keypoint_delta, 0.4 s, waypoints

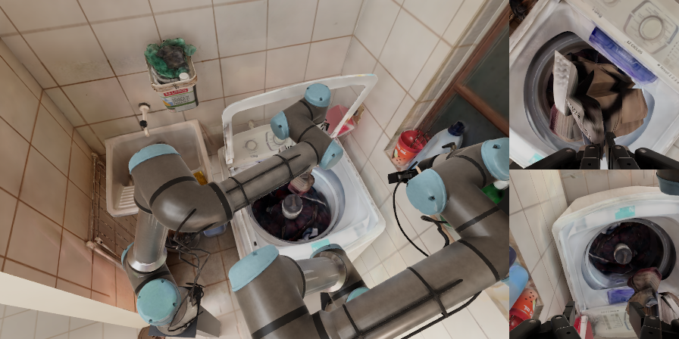R 426 652 412, -5 90 43, -99 -1 -11, 62. L 203 818 639, 7 99 9, 59 -11 80, 9. Camera 1737, 0 83 56, 100 0 0

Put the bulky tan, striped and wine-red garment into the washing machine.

R500500500504500500496500499 L594666588498502486504500505
